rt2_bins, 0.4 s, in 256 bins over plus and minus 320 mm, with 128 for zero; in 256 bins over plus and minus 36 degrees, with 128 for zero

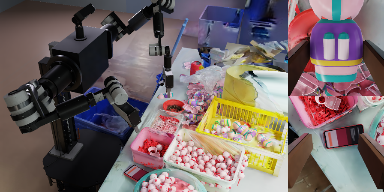R 478 -406 312, 18 29 -94, 84 -54 0, 44. L 468 184 119, 7 -4 -100, -43 90 -6, 48. Camera 921 -1469 1271, -29 77 -56, 94 35 0

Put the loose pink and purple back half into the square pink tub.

0 128 128 128 128 128 128 106 137 84 146 106 95 152 147
